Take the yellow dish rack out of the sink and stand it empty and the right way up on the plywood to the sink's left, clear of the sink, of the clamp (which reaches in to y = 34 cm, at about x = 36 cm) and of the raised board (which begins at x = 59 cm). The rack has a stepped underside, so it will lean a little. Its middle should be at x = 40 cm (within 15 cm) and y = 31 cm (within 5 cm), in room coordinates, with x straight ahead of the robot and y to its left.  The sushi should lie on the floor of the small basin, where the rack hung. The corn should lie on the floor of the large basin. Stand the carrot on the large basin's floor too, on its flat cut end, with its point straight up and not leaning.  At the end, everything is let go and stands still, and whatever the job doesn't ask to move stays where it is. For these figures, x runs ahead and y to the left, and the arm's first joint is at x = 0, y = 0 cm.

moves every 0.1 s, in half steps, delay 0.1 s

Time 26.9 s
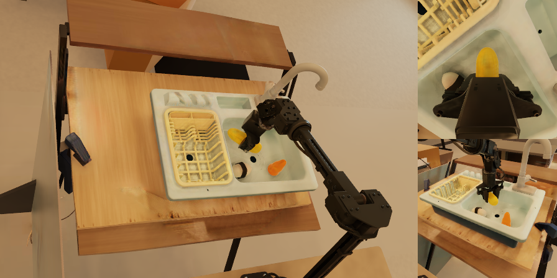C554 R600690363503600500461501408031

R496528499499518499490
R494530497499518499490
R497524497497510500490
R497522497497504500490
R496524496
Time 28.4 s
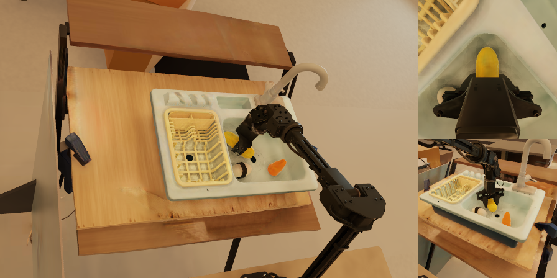C554 R600697363502600500448501414031

hold
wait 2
R500500500500500500526
R500500500500500500526
R500500500499500499522
R500500500500500500505
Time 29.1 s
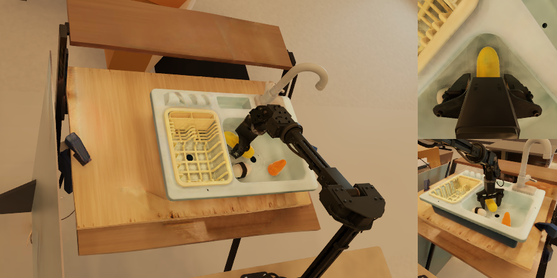C554 R600697363503600499448501415055

hold
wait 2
R494454503501502501500
R490410508503504503500
R473404508512512508500
R458410510523518513500
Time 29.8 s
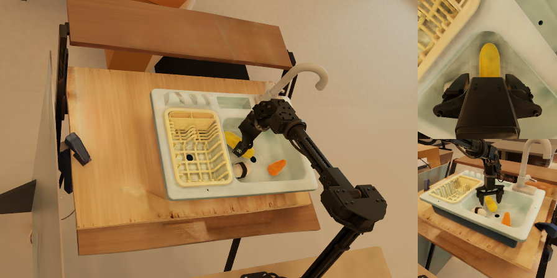C554 R599688364501600500443500418055

R445434498525518514500
R436446496526520516500
R429464495528520517500
R429478489526520519500
R434494486525520517500
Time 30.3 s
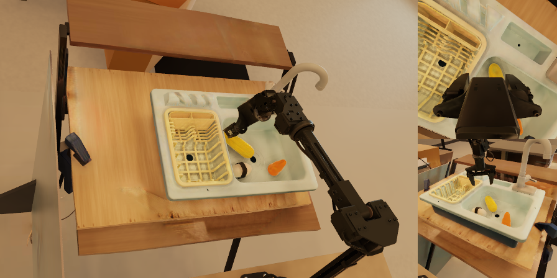C554 R585678364490597522425507434055

R437496486525520517500
R444504487525518514500
R450510490523518513500
R458514489522516512500
R463516490522516512500
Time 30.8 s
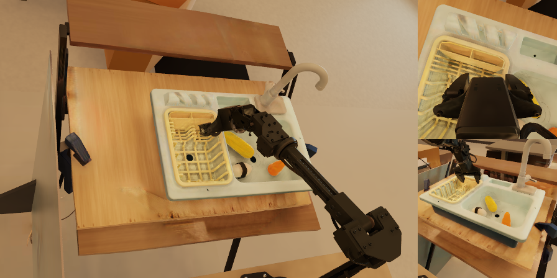C554 R573680363482588544411505455055

R467516489523516510500
R471516490520512510500
R481512491512504505500
R487512494509504502500
R489510498512508505500
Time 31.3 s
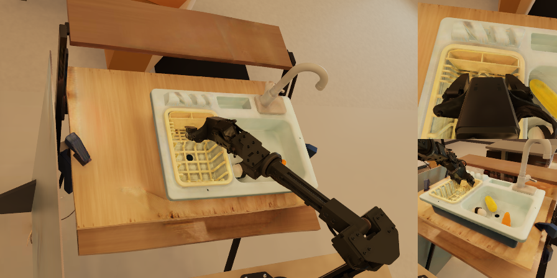C554 R568683362482579559405501469055

R488514495512506505500
R488508495509500502500
R491510495507502501500
R493514496509506502500
R491518495509504502500
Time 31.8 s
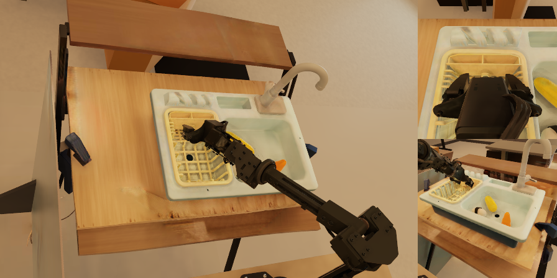C554 R567685362483573567402498478055

R491514495
R493506496
R494502497
R496500499
R496500499
R496500499
hold
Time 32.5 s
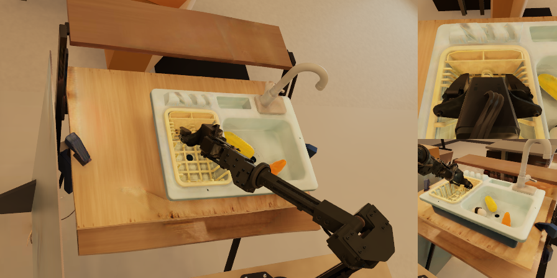C554 R566687361484571568402498479055

hold
hold
hold
R500500500501500499460
R500500500500500500460
R500500500500500500460
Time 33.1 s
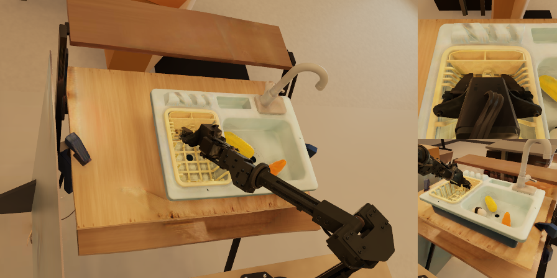C554 R566687361483571568403499477023

R500502500500502500476
R501502499500502500486
R503500500500500500486
R500500500500500500486
R501456501
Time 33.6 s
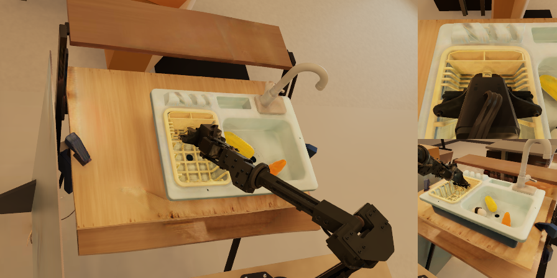C554 R566687361483571568402498478014

R503414503
R500410506
R493414510506504505490
R481434515504502504490
R470444516
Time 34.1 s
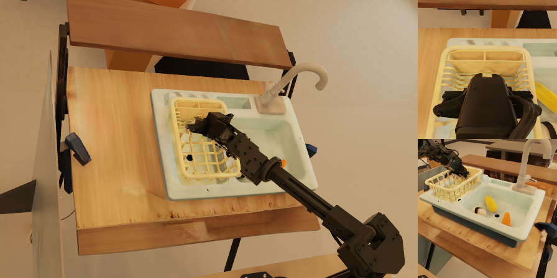C554 R565673363486573567402501478014

R476462508
R489484503
R497494500
R500494500
R500494500
R499494501
R499494501
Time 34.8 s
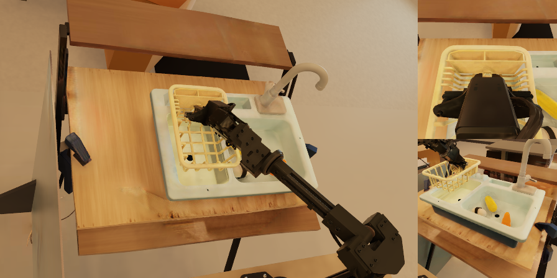C554 R562668364484571568403500478014

R500496500
hold
hold
R469498507497500500490
R443496515
R440500513497498500490
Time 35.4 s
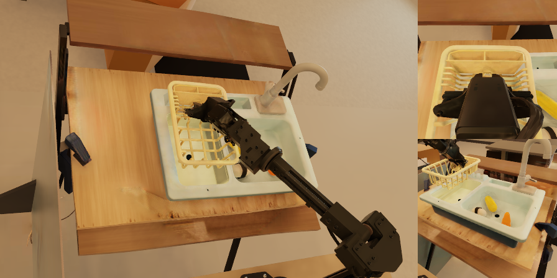C554 R558666366484571569402499478014

R437508507494498497490
R431506513493500499490
R431504513
R431512510
R428516513496498499490
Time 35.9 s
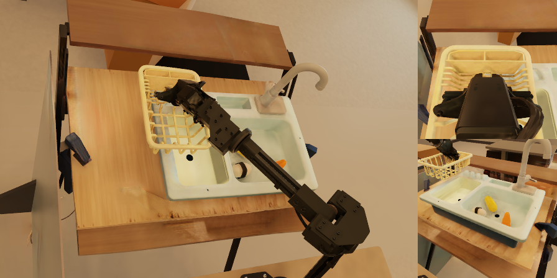C554 R541666369485574566402499479014

R445514510
R448526512
R444532517497500497490
R446538521
R453554519497498497490
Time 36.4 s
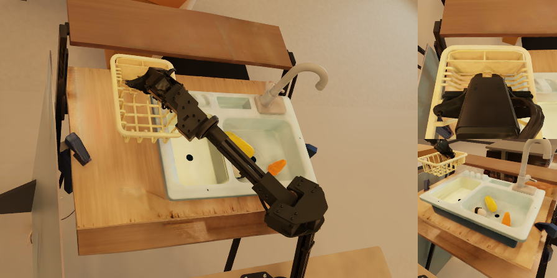C554 R529670374484574565402498479014

R467558519496498496490
R477552522
R484550521
R490548520
R494544519
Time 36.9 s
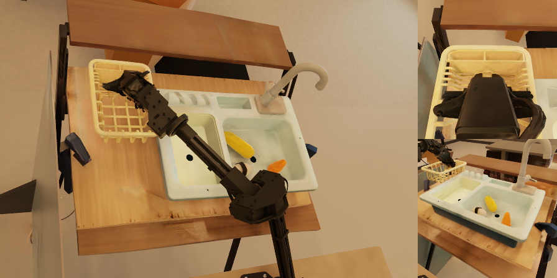C554 R522684377486577562403500477014

R495540517
R497536519
R498530517
R499518513
R502514513
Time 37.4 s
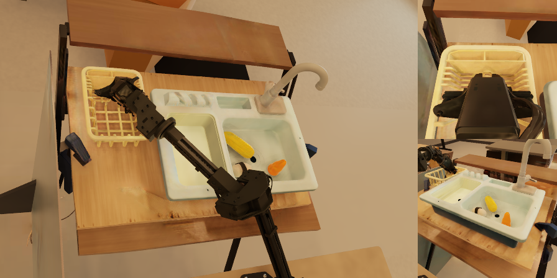C554 R520692379486578561403501477014

R501512514
R502512515
R503508514
R505508513
R506512517
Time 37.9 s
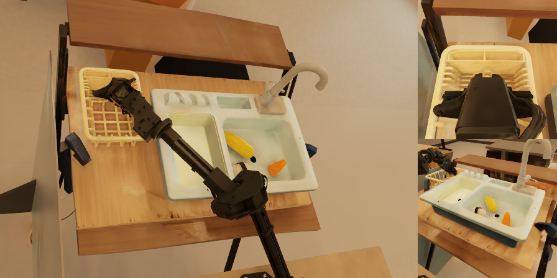C554 R519694380485577562403501476014

R505512515
R508510515
R508504512
R506498511
R506496511
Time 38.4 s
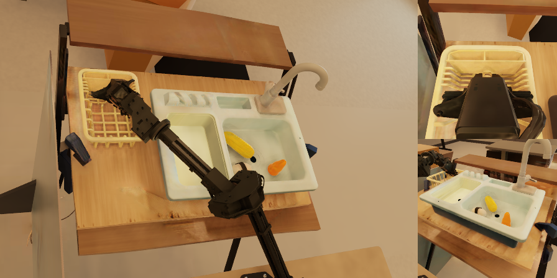C554 R519696380485577562403501476014

R506498511
R506498511
R508498510
R505498507
hold
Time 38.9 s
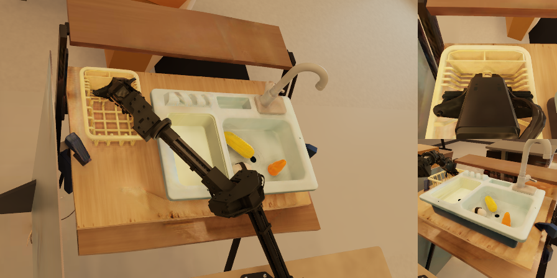C554 R520696382485577562403500477014

hold
hold
R500500500497500500540
R500500500497500500540
R501502499499500499534
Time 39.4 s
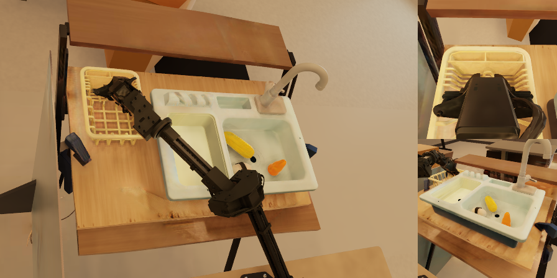C554 R519694382484576563403499477041

R501504499499500499514
R503502500
R503504500
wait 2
R520464481497504500500
R536424463493508502500
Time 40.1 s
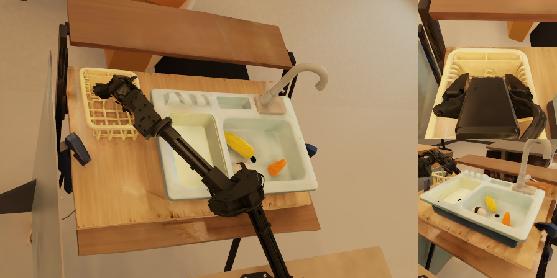C554 R521696381486578561403501477055

R556400453487514505500
R566390454485522511500
R570422461485522508500
R572454471485520505500
R572468474485520505500
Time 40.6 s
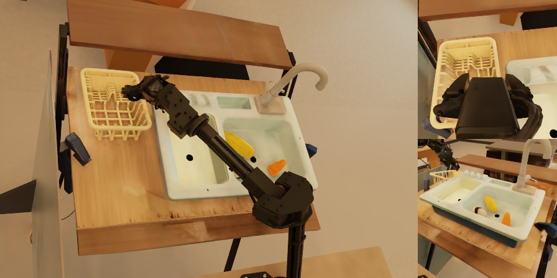C554 R536678371491585551401496490055

R545476484492514503500
R547480486490514505500
R561488477485518505500
R575488477483522504500
R580486481483522504500
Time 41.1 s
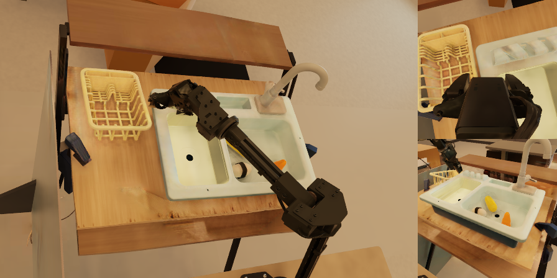C554 R550676365495591541400493503055

R580490481482524505500
R569494484485522505500
R569496484483522504500
R571502481480524504500
R555500488486518503500
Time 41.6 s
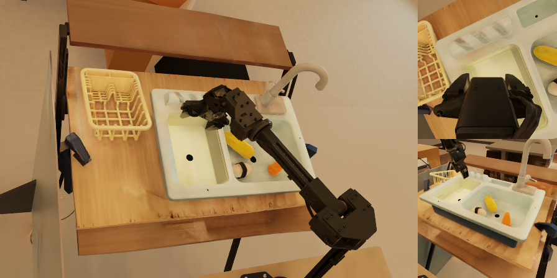C554 R566676361498597526403492522055

R556500489486518503500
R563502481480522504500
R570506480479524502500
R569506484480524504500
R563508484480522504500
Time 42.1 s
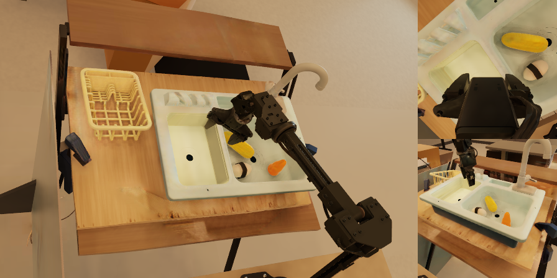C554 R581677357498599510409494540055

R559508483482520502500
R553508483485518502500
R547510484485518502500
R542512484485516502500
R539512484486516503500
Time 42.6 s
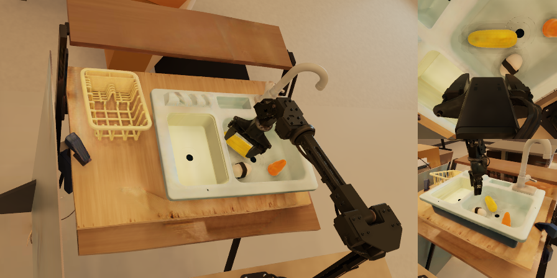C554 R592680353496600496416499554055

R533514484486514503500
R528516485487512502500
R518510489492508500500
R514512488493506499500
R511512488494506500500
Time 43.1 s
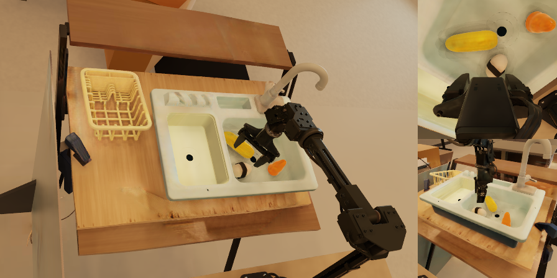C554 R598683350494599489421502561055

R511514488493508502500
R508508494496506502500
R505510494
R505512494
R505514491
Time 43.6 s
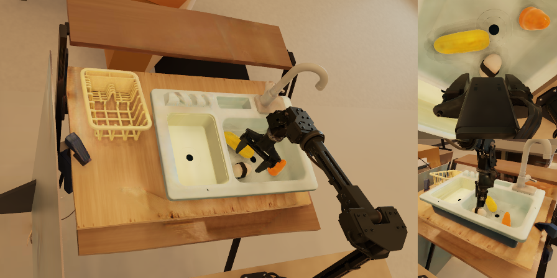C554 R600685348493599485422504563055

R504510496
R501506499
hold
hold
hold
R499520499
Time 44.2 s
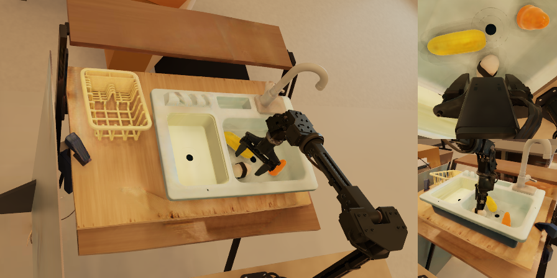C554 R600686348493599485423504563055

R496532496
R495534493
R496528496
R494526495
R496522496
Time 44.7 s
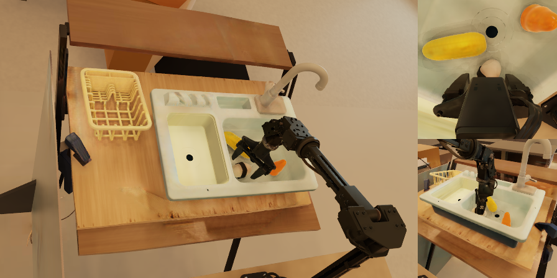C554 R600692347492599487424503564055

R496520496
R494520495
R494518495
R494516497
R496512499
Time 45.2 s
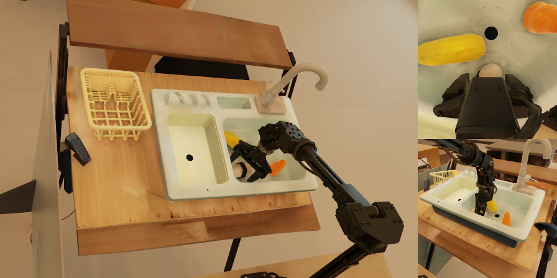C554 R600696347492599487424503565055

R497508497
R497504497
R496504499
R496504499
R496504499
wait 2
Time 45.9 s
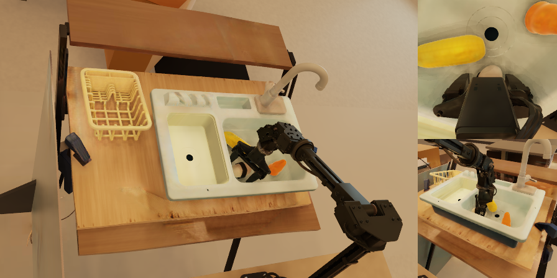C554 R600696347492599486424503565055

hold
R497504497499500499460
R497506497500500500460
R497506497500500500460
R499504499499500499471
R499502499499500499471
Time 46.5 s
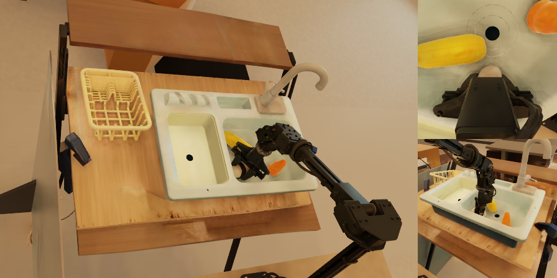C554 R600697347492599486424503564030

R499502499500500500471
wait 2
R499476507
R499450513500502503490
R498436517502504504490
R498432523504504504490
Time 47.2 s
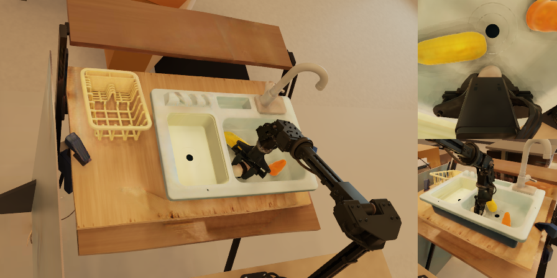C554 R599693347492598483423505564030

R487426523507506504490
R474422522509508505490
R481448512506504505490
R490476505
R500490500
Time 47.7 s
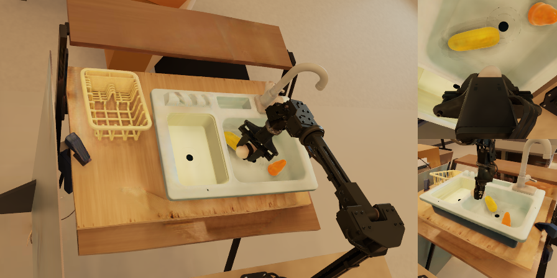C554 R596681351489598487425500566029

R500492500
R500492500
R500492500
R501492501
R501494501
hold
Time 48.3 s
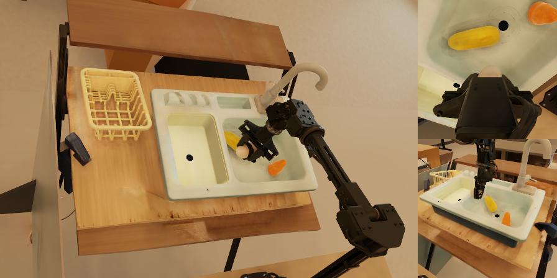C554 R595681351488598487425500566029

hold
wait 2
R479486502
R456474503
R435478503
R425494496
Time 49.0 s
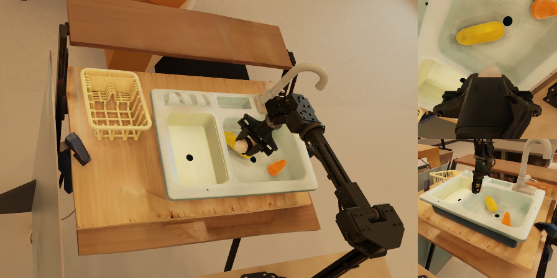C554 R588675352487599490427498568029

R427508493499494499490
R433524493496492499490
R442536496494492497490
R449542497496494496490
R459546498497496497490
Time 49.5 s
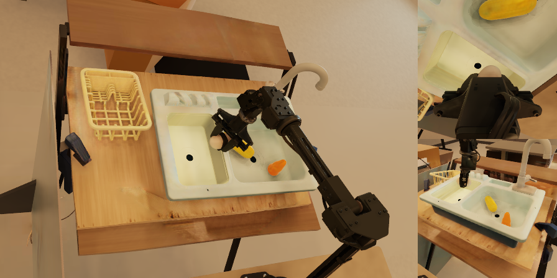C554 R575679351489598486424501565029

R466548502499496499490
R475546501499496499490
R477548501
R483546501497498497490
R487544499
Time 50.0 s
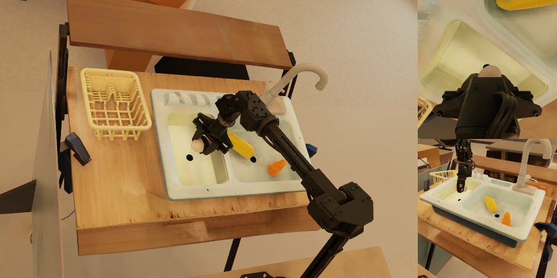C554 R570687352490598486423501564029

R492532500
R494526500
R494526500
R493526499
R496522499
